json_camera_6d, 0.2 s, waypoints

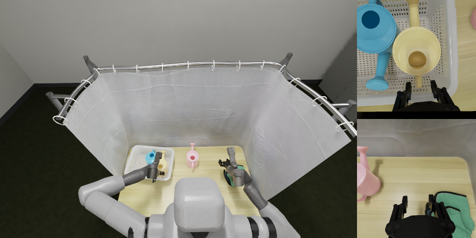R 324 297 1160, -4 -11 99, 100 -7 3, 45. L -139 392 1178, 6 34 94, 99 7 -9, 41. Camera 1265, -2 -66 -75
{"right": {"position": [0.324, 0.297, 1.160], "rotation": [-0.065, -0.991, -0.114, 0.997, -0.069, 0.033], "gripper": 0.045}, "left": {"position": [-0.139, 0.392, 1.178], "rotation": [0.093, -0.939, 0.332, 0.994, 0.066, -0.090], "gripper": 0.041}}

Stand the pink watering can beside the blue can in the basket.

{"right": {"position": [0.324, 0.297, 1.160], "rotation": [-0.064, -0.991, -0.115, 0.997, -0.068, 0.033], "gripper": 0.045}, "left": {"position": [-0.111, 0.372, 1.163], "rotation": [0.090, -0.947, 0.309, 0.994, 0.064, -0.094], "gripper": 0.042}}
